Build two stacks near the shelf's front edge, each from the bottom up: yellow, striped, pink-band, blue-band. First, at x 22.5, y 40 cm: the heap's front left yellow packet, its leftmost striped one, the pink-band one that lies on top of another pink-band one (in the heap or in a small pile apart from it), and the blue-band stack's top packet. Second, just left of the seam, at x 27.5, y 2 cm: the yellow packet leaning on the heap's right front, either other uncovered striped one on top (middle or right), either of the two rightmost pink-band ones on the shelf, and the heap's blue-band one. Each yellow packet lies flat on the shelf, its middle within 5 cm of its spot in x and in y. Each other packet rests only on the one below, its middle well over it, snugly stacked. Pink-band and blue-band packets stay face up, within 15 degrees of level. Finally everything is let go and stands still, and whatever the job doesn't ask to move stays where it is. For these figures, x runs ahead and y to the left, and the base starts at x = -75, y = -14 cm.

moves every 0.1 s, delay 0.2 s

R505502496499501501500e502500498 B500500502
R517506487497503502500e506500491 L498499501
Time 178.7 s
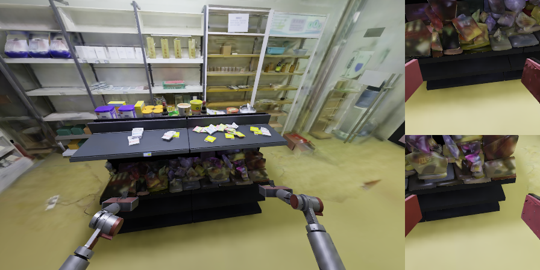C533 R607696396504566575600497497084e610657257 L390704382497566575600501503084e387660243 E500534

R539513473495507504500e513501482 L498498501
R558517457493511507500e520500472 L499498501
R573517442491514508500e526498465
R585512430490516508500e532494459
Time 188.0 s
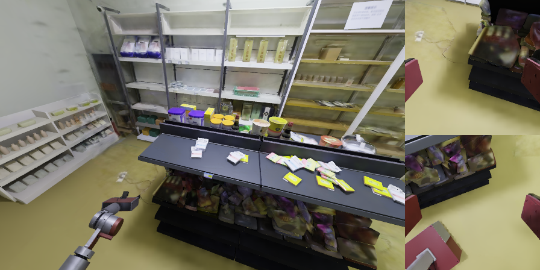C533 R709626288525591532580499440084e676602198 L390703379496566575600501504084e389660240 E500534

B518508515
B518508516
B518508515
B518508515
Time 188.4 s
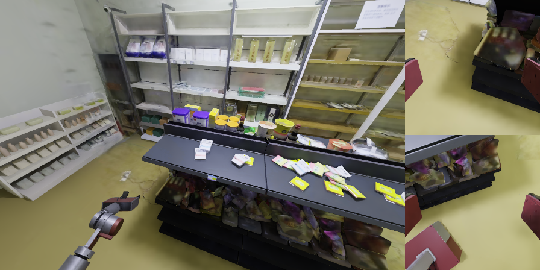C532 R706626288526591531579499439084e673601199 L389703384497566575600501503084e387659244 E500534

B519509515
B519509515
B519509515
B518508516
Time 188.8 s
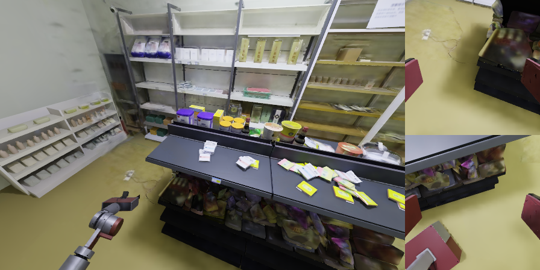C534 R712628288525591532580499440084e679603199 L393705380496566575600501504084e392661240 E500534

B518508516
B518508515
B518508515
B518508515
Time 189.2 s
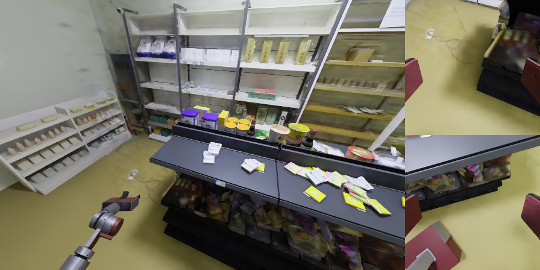C534 R708628287525591532580499440084e675603197 L390705379496566575600501504084e389661240 E500534

B518508515
B518508515
B518508515
B518508515
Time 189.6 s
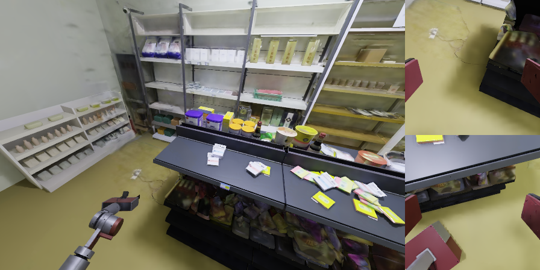C533 R708625289525591532580499441084e677601199 L389703378496566575600501505084e390659238 E500534

B518509516
B518509515
B518509515
B519508515
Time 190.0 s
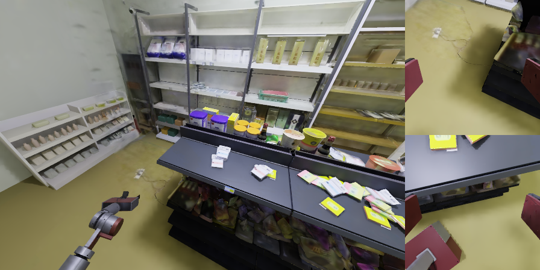C533 R707625287526591531579499439084e673600198 L390702383497566575600501503084e387658244 E500534

B519508515
B519508516
B518508515
B518508515
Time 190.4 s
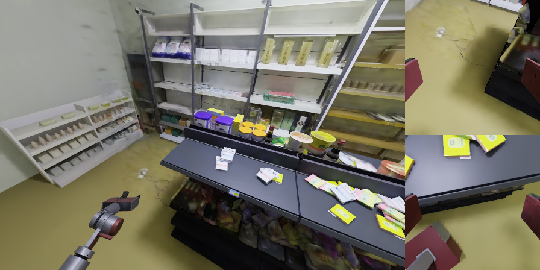C533 R709625289526591532580499440084e676600199 L391702381497566575600501504084e390658242 E500534

B518508515
B518508515
B518508515
B518508516
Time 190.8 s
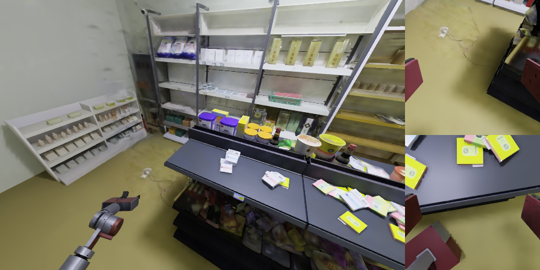C533 R708627285526591531579499439084e675602196 L391704381497566575600501503084e389660241 E500534

B518508516
B518508515
B518508515
B519508515
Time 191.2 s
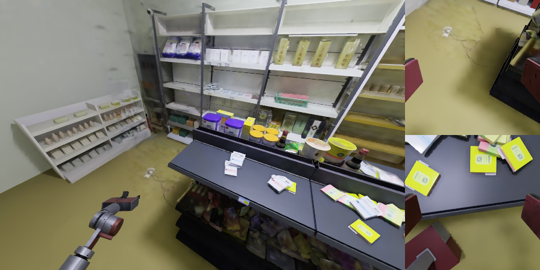C533 R708627289525591532580499440084e676603199 L390704381496566575600501504084e389660241 E500534

B519508515
B519508515
B518508515
B518508515
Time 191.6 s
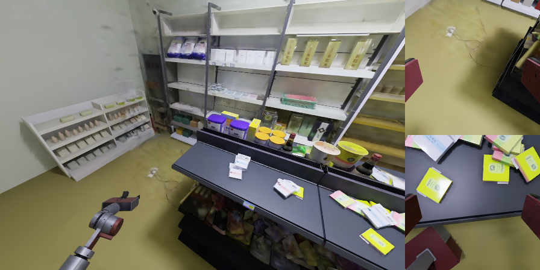C533 R711627288525591532580499440084e678602198 L392704379496566575600501504084e392660239 E500534

B518508515
B518508515
B518508515
B518508515
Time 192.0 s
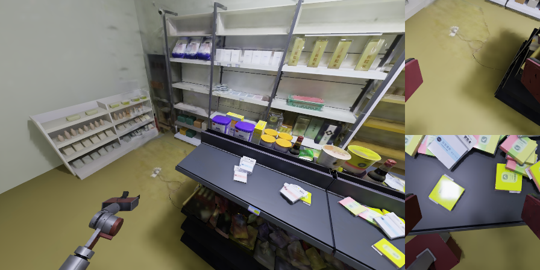C533 R709624287525591532580499440084e677600198 L391701379496566575600501504084e390658240 E500534

B518508515
B519508515
B519508515
B514506512
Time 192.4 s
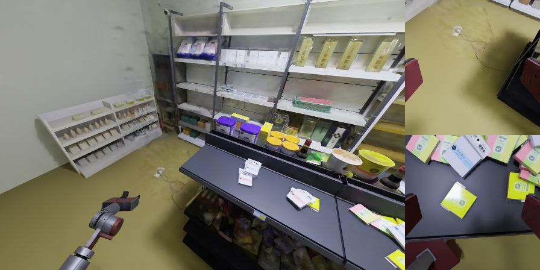C533 R709625287526591532580499440084e677600197 L391702380497566575600501504084e390658240 E500534

B509504508
B505502505
hold
hold
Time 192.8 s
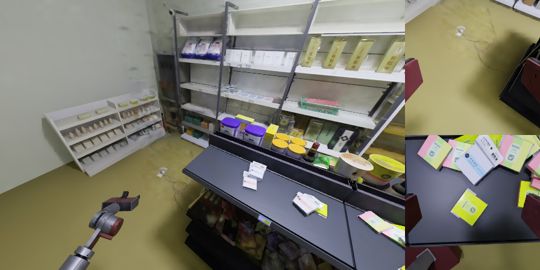C533 R710626287526591532580499440084e677602198 L392703380497566575600501504084e391660241 E500534

hold
hold
E256575
E256575
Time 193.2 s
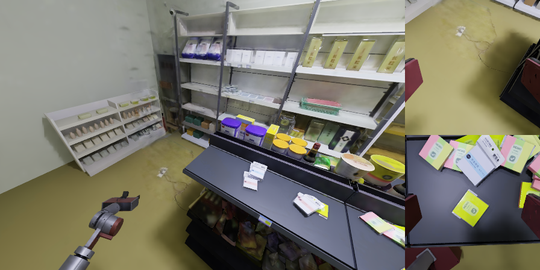C533 R710626287526591532580499439084e677602197 L392703380497566575600501504084e391660241 E491537

E301530
E372503
E444501
E488500
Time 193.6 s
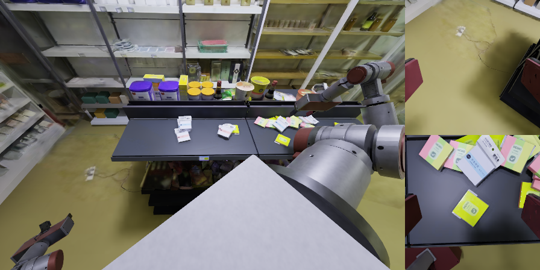C548 R638625398502591541600499499084e665600307 L327702283452566558578501563084e410658171 E460549

hold
hold
R499501501499498499500e501497501
R498504502499494498500e505488501
R496508503498489495500e510477501
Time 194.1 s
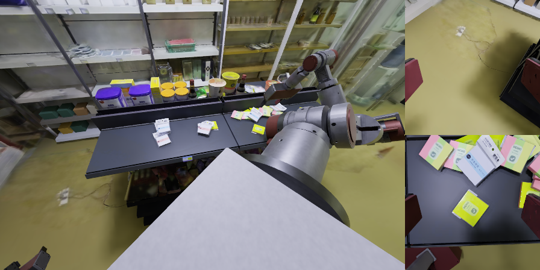C548 R606627423494592540598498519084e651600339 L323704250442566548564501577084e426660156 E451549

R495513504495484493500e512466505
R493519504494480492500e511458509
R492525503493478492500e509454511
R493532500491477492500e505450516
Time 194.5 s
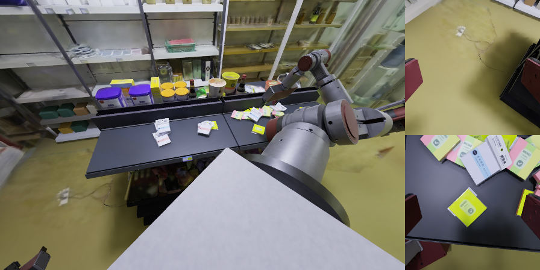C548 R604632425493594533590492542084e654588341 L323704250442566548564501577084e426660156 E451549

R496538497490478492500e500449520
R496541496491479494500e495453524
R499544494491480495500e490458526
R504545491491482494500e485465529
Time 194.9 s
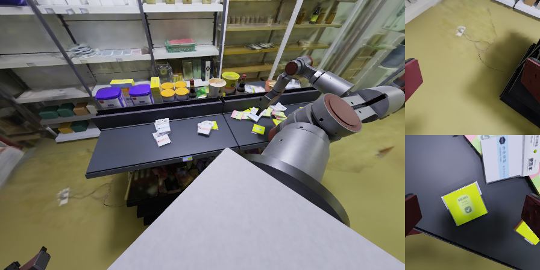C548 R601648426494598518569491571084e654569349 L323704250442566548564501577084e426660156 E451549

R507544491492485495500e483473528
R510541489492488496500e483479526
R510534490494490497500e485486522
R509526492496493497500e488492516
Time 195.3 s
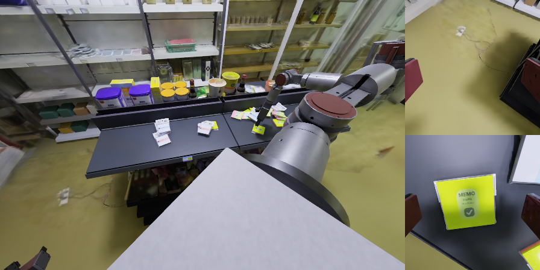C548 R603666422498600505550496587084e649556359 L323704250442566548564501577084e426660156 E451549

R506515495498497498500e493496509
R502505498e498499503
hold
hold
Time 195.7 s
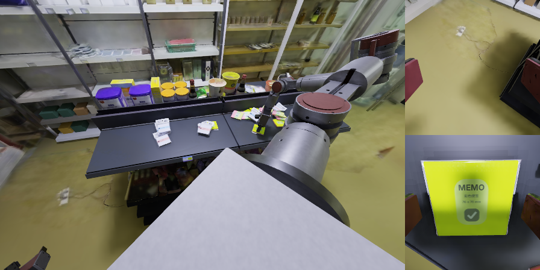C548 R606673420500600501544498590084e645553365 L323704250442566548564501577084e426660156 E451549

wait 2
R502504499499499499500
R503508499499498498500
R500508500
R500507500
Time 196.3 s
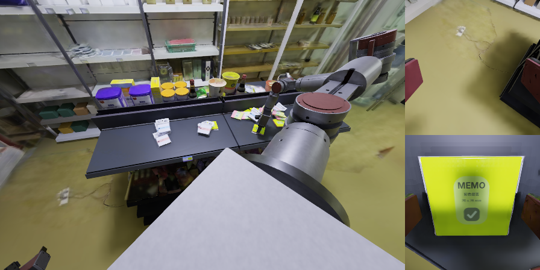C548 R606675420502600501543499590084e645553366 L323704250442566548564501577084e426660156 E451549

R500507500
R500507499
R500503500500500500483
R500501500500500500483
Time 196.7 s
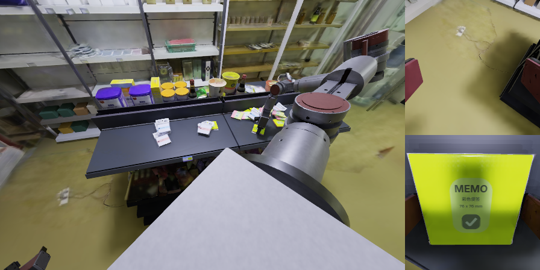C548 R607678420502600501543498590084e643553367 L323704250442566548564501577084e426660156 E451549

R500500500500500500492
R499500500500500500492
R500500500500500500492
R500494500
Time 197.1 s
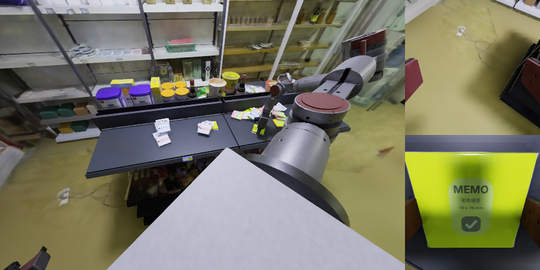C548 R607678420502600501543498590076e643553367 L323704250442566548564501577084e426660156 E451549

R500488500
R501486499
R500490501
R500490501
R500487500
